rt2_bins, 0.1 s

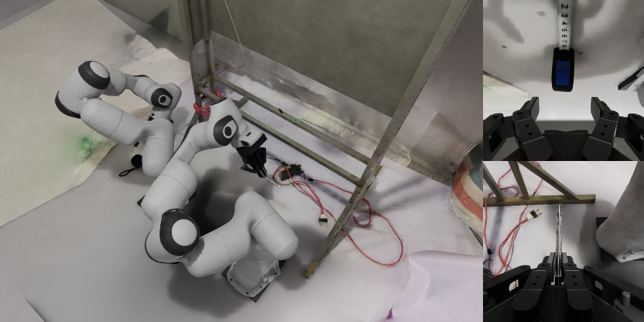R 195 -95 272, 2 -60 -80, -100 1 -3, 8. L 49 492 93, -82 0 -57, 0 -100 1, 64. Camera -428 -495 1383, 45 36 -82, 63 -78 0

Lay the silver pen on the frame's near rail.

0 137 128 143 128 128 128 254 128 128 128 128 128 128 63
